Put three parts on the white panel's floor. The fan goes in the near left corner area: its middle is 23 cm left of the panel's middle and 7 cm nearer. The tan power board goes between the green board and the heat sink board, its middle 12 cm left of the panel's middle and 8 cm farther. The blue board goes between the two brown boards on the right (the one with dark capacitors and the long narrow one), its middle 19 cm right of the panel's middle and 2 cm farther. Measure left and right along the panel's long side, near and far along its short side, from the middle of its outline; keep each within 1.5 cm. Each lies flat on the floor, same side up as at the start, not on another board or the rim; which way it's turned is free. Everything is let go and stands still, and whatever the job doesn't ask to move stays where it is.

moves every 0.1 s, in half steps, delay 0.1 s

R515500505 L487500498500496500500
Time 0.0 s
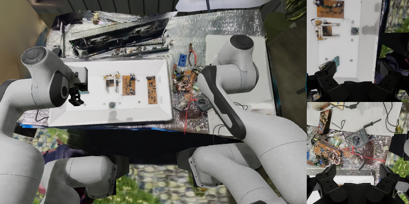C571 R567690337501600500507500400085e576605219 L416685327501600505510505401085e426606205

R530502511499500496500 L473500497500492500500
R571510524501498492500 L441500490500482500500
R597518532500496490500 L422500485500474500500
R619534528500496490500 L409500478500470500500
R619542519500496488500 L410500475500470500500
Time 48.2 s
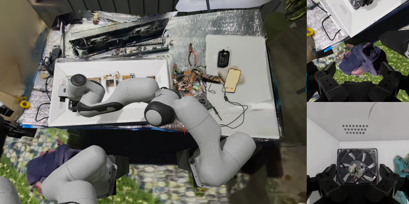C571 R375756340457590497493500600085e510671306 L351685287497600504586505450085e442608205

R527450501
R524426500
R518414499
R508420497
R503436495
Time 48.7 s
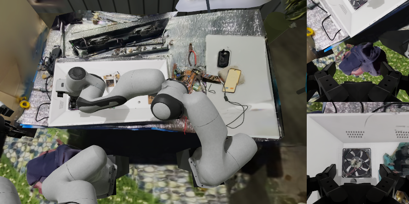C571 R380738340456590497494500600085e517657310 L351685287497600504586505450085e442608205

R502472498
R502496500
R502506500
hold
hold
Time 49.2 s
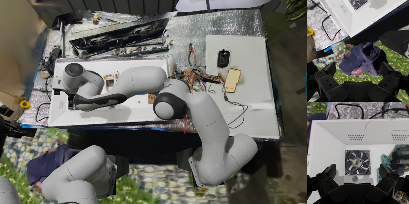C571 R380732340457590497494500600085e518653309 L351685287497600504586505450085e442608205

hold
hold
hold
hold
hold
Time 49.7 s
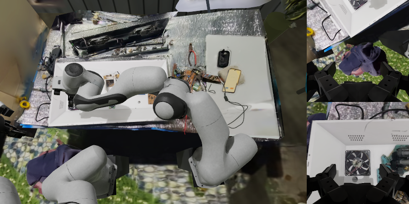C571 R380732340457590497494500600085e518653309 L351685287497600504586505450085e442608205

hold
hold
hold
hold
hold
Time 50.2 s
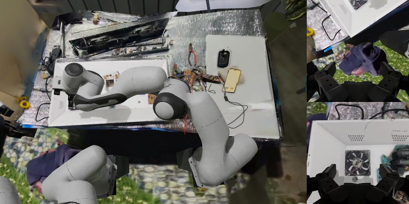C571 R380732340456590497494500600085e518653309 L351685287497600504586505450085e442608205

hold
hold
hold
hold
hold
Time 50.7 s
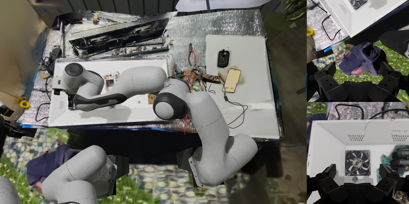C571 R380732340456590497494500600085e518653309 L351685287497600504586505450085e442608205

done
